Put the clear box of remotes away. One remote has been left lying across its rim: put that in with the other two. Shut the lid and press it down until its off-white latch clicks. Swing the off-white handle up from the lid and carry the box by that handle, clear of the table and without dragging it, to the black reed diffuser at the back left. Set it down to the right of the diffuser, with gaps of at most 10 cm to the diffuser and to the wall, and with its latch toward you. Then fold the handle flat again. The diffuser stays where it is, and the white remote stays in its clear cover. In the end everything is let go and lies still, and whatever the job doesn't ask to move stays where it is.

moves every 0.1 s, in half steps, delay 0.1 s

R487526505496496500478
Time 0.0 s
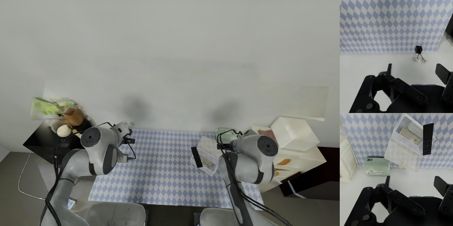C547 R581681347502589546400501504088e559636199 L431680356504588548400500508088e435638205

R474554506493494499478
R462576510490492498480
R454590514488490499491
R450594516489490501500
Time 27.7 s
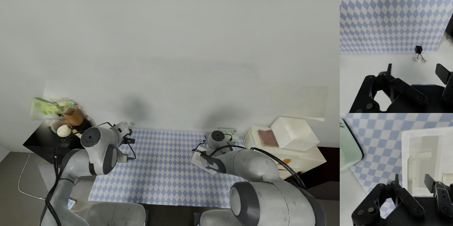C547 R576743370513598516446521418056e566610266 L431680356504588548400500508088e435638205

R486518512471492522474
R486522498483494511474
R478516484494496505477
R473504473499498503488
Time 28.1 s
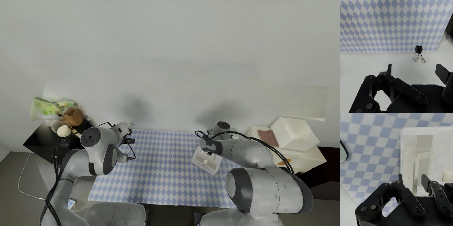C547 R577746371501600500447501415038e567612275 L431680356504588548400500508088e435638205

R469488471
R468480467
R468472467
R468466467
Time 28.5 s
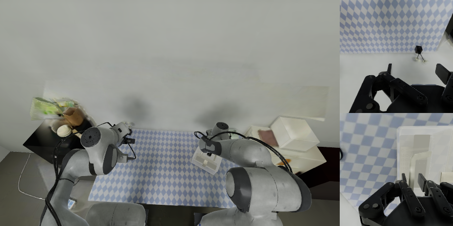C547 R575747369501600498448499415030e566612275 L431680356504588548400500508088e435638205

R470462468
R471462470
R470464468
R472466467
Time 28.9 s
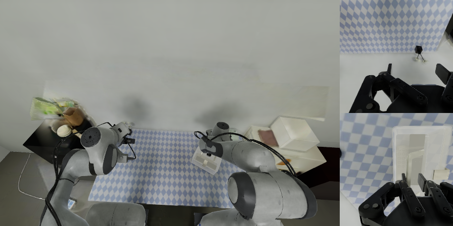C547 R574744367500600498448499415030e567611271 L431680356504588548400500508088e435638205

R471466465
R473466464
R473468464
R476470465
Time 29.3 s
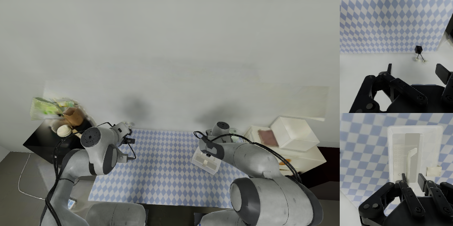C547 R572741365499600498447498415030e567611267 L431680356504588548400500508088e435638205

R479476468
R481482471
R485490479
R487494484
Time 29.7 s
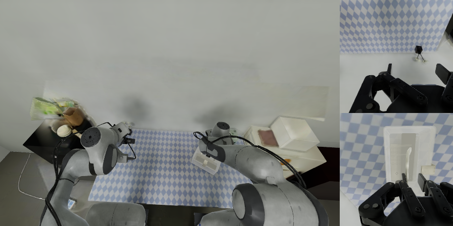C547 R570739363499600498447498415030e568610264 L431680356504588548400500508088e435638205

R488496486
R489496488
R489496488504500498470
R489496488504500498470
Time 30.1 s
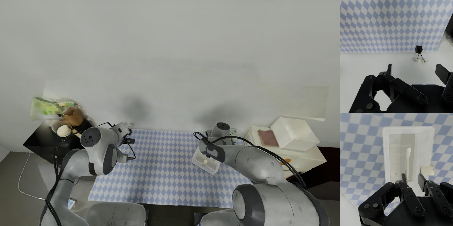C547 R570739363499600498447498415029e568610264 L431680356504588548400500508088e435638205

R490496489504500498473
R490496489504500498483
R490494489505500497493
R491494491504500498494
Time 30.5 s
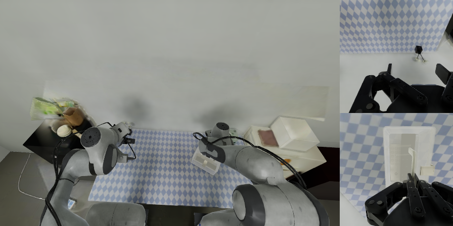C547 R570739362500600498447498415006e568610263 L431680356504588548400500508088e435638205

R493494495504500500495
R497494499
R502494504
R504494507
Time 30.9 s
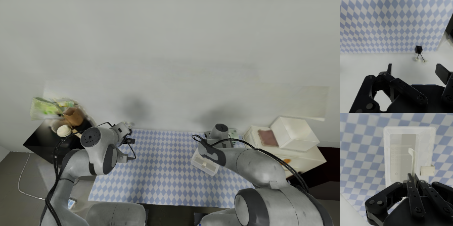C547 R569739360500600499448499415006e568610261 L431680356504588548400500508088e435638205

R504496507
R502496508
R502496508
R501496506
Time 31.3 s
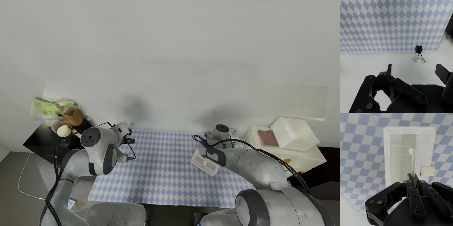C547 R569739360500600500447500415006e569610260 L431680356504588548400500508088e435638205

R501496506
R503498505
R503498505
R502498504
R502498504
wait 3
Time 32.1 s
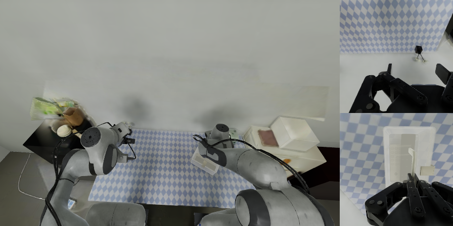C547 R569739361500600500447500415006e569610260 L431680356504588548400500508088e435638205

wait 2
R502474499
R502446499
R496422500
R491406500
R463416507499496498495
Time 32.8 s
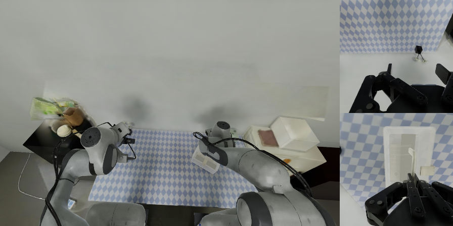C547 R569733362500600500447500415006e569610258 L431680356504588548400500508088e435638205

R439434513499492498495
R443462511499494498495
R429484515497492499495
R419496521496492500495
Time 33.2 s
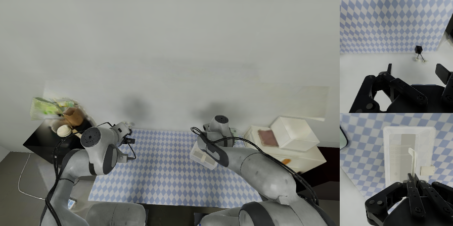C547 R563723365501600502450502413006e569610254 L431680356504588548400500508088e435638205

R407500529496492500495
R396504534495492503495
R392506539495492503495
R391506542493492504495
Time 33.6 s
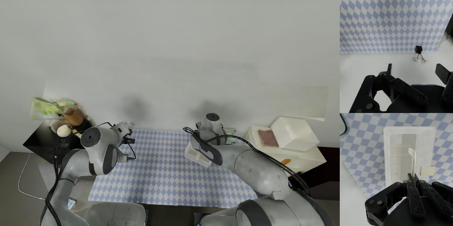C547 R552722368502600503455503411006e567610257 L431680356504588548400500508088e435638205

R391506542495490503495
R391506542495490503495
R393508541495492503495
R392508539493492504495
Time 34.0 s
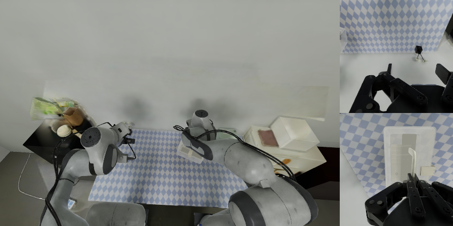C547 R538722374501600503461503408006e564610265 L431680356504588548400500508088e435638205

R392508539492492502495
R392508539492492502495
R390510540492492502495
R389510538492492502495
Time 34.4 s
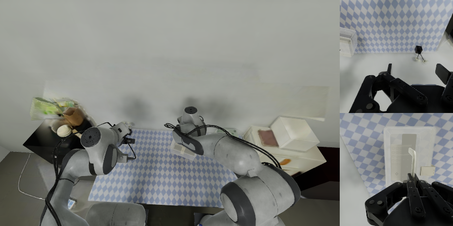C547 R525721380501600503466503406006e559611273 L431680356504588548400500508088e435638205

R389510538492492502495
R389510538493490504495
R389512538493490504495
R391512537492492502495
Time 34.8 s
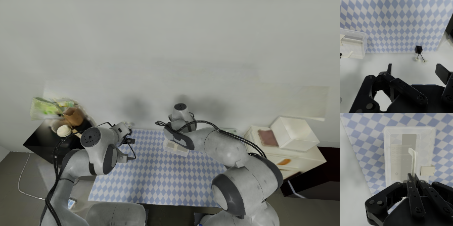C547 R511721386501600503471503404006e554614281 L431680356504588548400500508088e435638205

R390512535492492502495
R388514536492492502495
R389514538494490501495
R389514538494490501495
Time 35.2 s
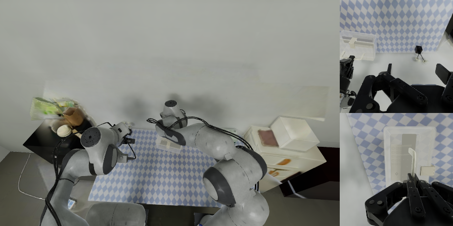C547 R497721392500600503476503403006e549617289 L431680356504588548400500508088e435638205

R391516537493490499495
R392516539493492499495
R392516539495492498495
R393518541495490498495
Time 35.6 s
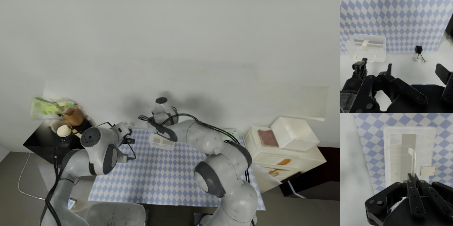C547 R482720397499600502482502402006e543622296 L431680356504588548400500508088e435638205

R395518540495490498495
R396518542496490496495
R396520543496490496495
R395520544497488495495
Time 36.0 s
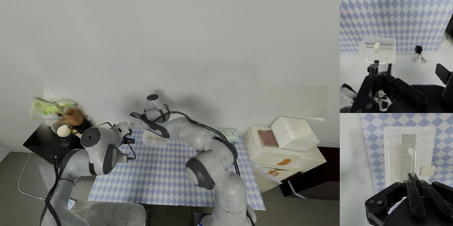C547 R468720402498600501487501401006e536629304 L431680356504588548400500508088e435638205

R395522544497488495495
R393522545497488495495
R393524545496488497495
R419538534496492497495
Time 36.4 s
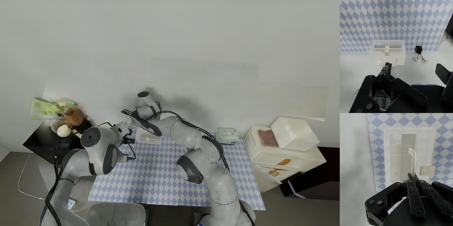C547 R455719407499600501492501400006e528640311 L431680356504588548400500508088e435638205

R447554524496494497495
R473570514
R488574506
R493572499
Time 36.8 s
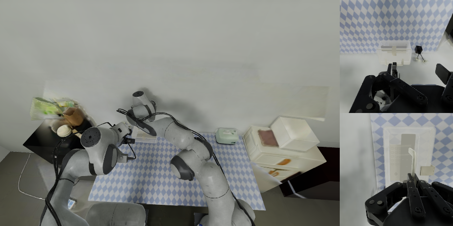C547 R447724411499600500494500400006e523650316 L431680356504588548400500508088e435638205

R493568499
R491552500
R491550500
R492548497
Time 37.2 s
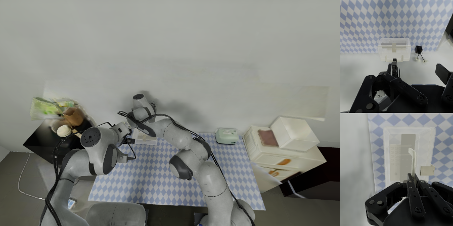C547 R447730411500600499494499400006e522653318 L431680356504588548400500508088e435638205

R494546496
R496546496
R495548494
R496542493
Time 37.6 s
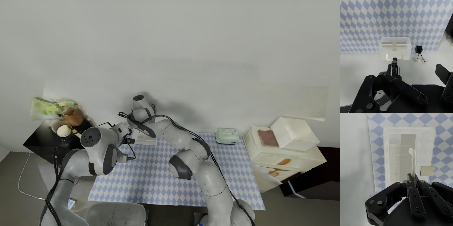C547 R447733412500600499494499400006e521655318 L431680356504588548400500508088e435638205

R498542492
R498542492
R498542492
R499542489
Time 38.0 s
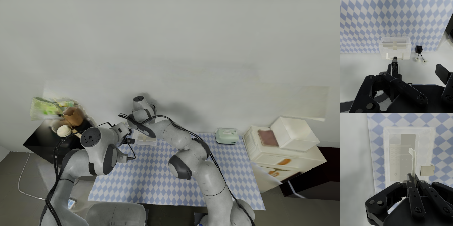C547 R447735412500600499494499400006e521655319 L431680356504588548400500508088e435638205

R499538489
R499534489
R500530491
R500528491
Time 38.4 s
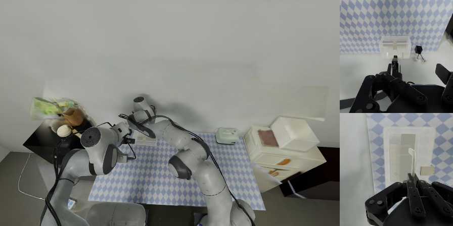C547 R447737412500600499494499400006e521656319 L431680356504588548400500508088e435638205

R500528491
R500528491
R500526491
R498518492
R496510493
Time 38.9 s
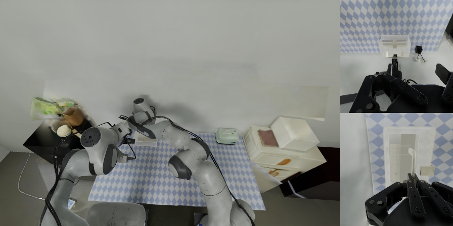C547 R447739412500600500494500400006e521656319 L431680356504588548400500508088e435638205

R499506494
R500506496
R500506496
R500506496
R500506496
R500506496
R500506496
R500506496
R500506496
R500506496
R500506496500500500519
